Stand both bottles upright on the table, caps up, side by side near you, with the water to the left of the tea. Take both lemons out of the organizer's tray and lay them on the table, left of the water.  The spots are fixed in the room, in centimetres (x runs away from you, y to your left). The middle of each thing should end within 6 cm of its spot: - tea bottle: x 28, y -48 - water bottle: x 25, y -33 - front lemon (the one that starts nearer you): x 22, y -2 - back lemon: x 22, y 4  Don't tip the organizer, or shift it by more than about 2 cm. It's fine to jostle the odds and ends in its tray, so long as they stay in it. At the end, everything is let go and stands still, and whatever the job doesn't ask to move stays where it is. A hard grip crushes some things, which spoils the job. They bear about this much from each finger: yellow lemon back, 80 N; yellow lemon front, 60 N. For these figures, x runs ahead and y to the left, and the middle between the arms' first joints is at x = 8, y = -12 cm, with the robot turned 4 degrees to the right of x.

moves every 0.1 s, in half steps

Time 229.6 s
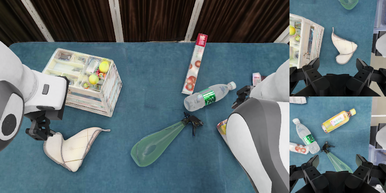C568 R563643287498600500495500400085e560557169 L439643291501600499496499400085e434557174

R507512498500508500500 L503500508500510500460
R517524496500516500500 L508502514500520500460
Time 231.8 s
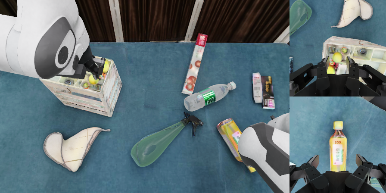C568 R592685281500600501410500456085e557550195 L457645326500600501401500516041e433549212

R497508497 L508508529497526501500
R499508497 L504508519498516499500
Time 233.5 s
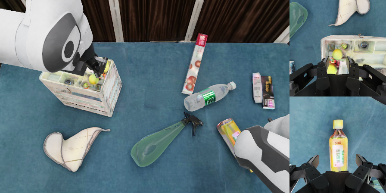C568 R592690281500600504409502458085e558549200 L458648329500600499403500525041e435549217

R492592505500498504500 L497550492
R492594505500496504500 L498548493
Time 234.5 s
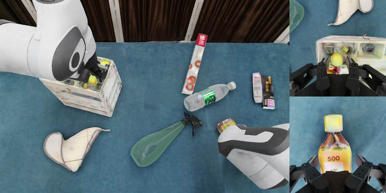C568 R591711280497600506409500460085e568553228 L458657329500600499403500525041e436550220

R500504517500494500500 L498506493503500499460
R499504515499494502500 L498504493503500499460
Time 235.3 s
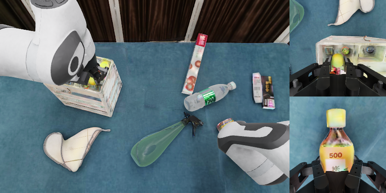C568 R591712282497600507410500457056e569554230 L458657328500600500403500524025e435550218

R499480497498500499460 L500438500
R498460495498500499460 L500418500
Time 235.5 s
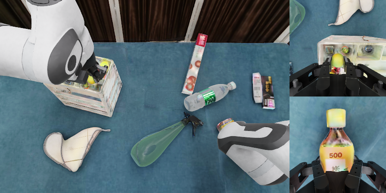C568 R591712282497600506410500456056e569553229 L458654327501600501403501524025e434549216

R496432488489502496490 L499418502
R495406481482502491490 L499426504
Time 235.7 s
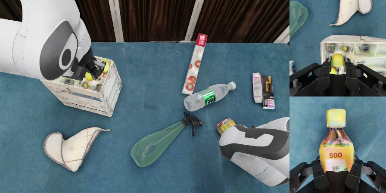C568 R590710281497600502411498455056e568553226 L458648327502600502403501524025e433549214

R499398480482504486490 L500452504
R509400482485504483490 L500474504496500505490
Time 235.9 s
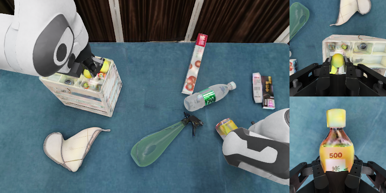C568 R589706280498600496411496455056e567551221 L458644327502600502403502524025e433549213

R514424486492504486490 L500488504496500505490
R513448488496504488490 L500494504496500505490
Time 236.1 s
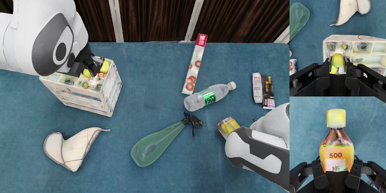C568 R589701280500600494411497455056e565550214 L458644327502600502403502524025e432549212

R513468490499504491490 L500494504496500505490
R513478490499504491490 L500494504496500505490
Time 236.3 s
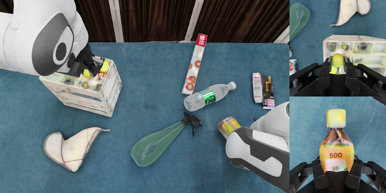C568 R589699280501600493411498455056e564550212 L458643327502600501403502525025e432549212

R513480490498504493490 L500494506496500505490
R512480492500504494490 L497496507
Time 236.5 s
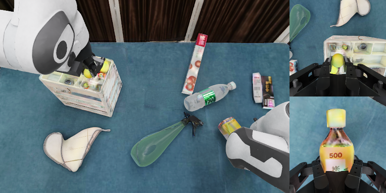C568 R590699279502600492410498456056e564549212 L458643327502600501403501525025e433549212

R509480493500502494490 L496500509
R506484496 L495504507
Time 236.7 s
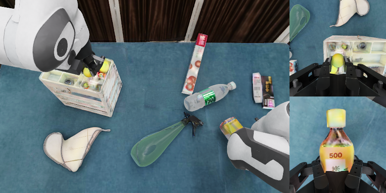C568 R591698279503600492410499456056e563549211 L458642327501600500403501525025e433549213

R501490496 L499504504
R498496495
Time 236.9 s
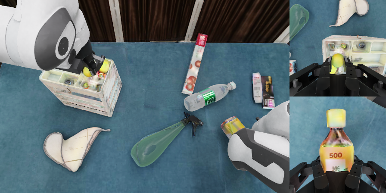C568 R591696279504600493410501457056e562549209 L458643328500600500403500525025e433549214

R498502495
R497504497
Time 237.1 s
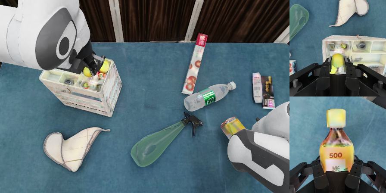C568 R591696279504600493410501457056e562549208 L458643328500600500403500525025e434549214

R498504499
hold
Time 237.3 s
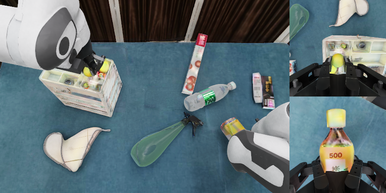C568 R591696278504600492410501456056e562549208 L458643328500600500403500525025e434549214

hold
R500502504
